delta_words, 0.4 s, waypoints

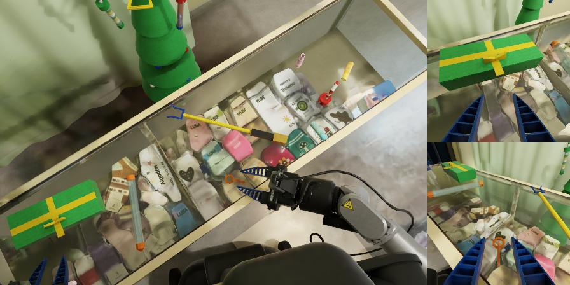R 84 853 115, -90 36 25, 27 0 96, 40. L -411 836 -102, -7 56 83, 99 -7 14, 44. Camera 910, 0 97 25, 100 0 0

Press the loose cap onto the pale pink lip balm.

R right 0 tipaway 0 close 1 L right 14 down 21 near 54 tipaway 6 cw 3 tipleft 2 open 1
